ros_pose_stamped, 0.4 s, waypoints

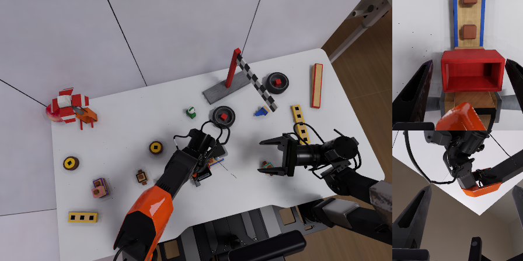R 223 -117 218, 23 97 -3, -81 18 -56, 79. L 267 38 45, 4 -27 -96, -99 -17 0, 73. Camera 177 86 823, 27 -7 -96, -26 -97 0
right_pose: {position: {x: 0.2226, y: -0.1167, z: 0.2185}, orientation: {x: -0.588, y: 0.409, z: 0.253, w: 0.650}}
right_gripper: {position: 0.0788}
left_pose: {position: {x: 0.2673, y: 0.0376, z: 0.0454}, orientation: {x: 0.758, y: -0.637, z: 0.106, w: 0.092}}
left_gripper: {position: 0.0729}

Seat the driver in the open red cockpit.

right_pose: {position: {x: 0.2227, y: -0.1166, z: 0.2185}, orientation: {x: -0.588, y: 0.409, z: 0.253, w: 0.651}}
right_gripper: {position: 0.0800}
left_pose: {position: {x: 0.2667, y: 0.0448, z: 0.0925}, orientation: {x: 0.758, y: -0.635, z: 0.112, w: 0.093}}
left_gripper: {position: 0.0743}
